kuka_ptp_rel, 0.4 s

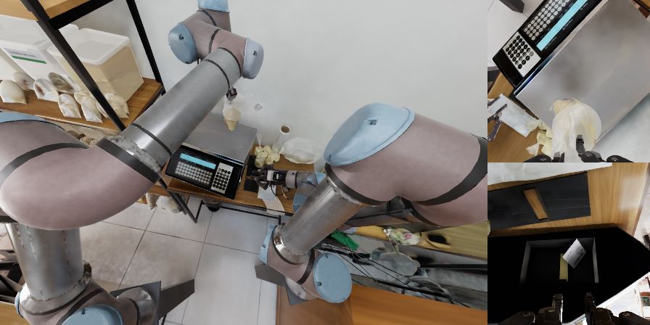R joints 50 -72 152 -160 -31 -102, 439 -201 155, 48 72 -50, -83 55 -1, 26. L joints 50 -56 49 -90 -97 36, 644 -104 437, 1 -17 -99, 97 24 -4, 2. Camera 78 -14 884, 51 -17 -84, -18 -98 9

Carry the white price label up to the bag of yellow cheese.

R: PTP_REL {A1 0.15, A2 3.26, A3 -0.63, A4 -1.07, A5 -0.62, A6 -1.36}
R: GRIP(26.4)
L: GRIP(0.5)
